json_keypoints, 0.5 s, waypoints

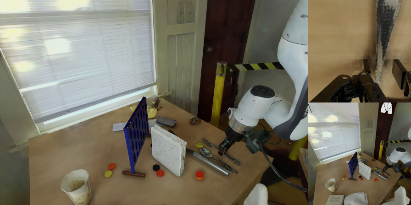R 415 -105 17, 24 -11 -96, 43 90 1, 35. Camera 425 524 587, 41 -78 -47, -90 -44 -6
{"arm": {"points": [385.9, -92.6, 133.2, 403.1, -130.2, 17.3, 426.7, -80.6, 17.7]}}

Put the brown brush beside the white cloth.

{"arm": {"points": [403.9, -118.5, 183.4, 420.6, -159.1, 67.6, 437.6, -100.6, 65.6]}}
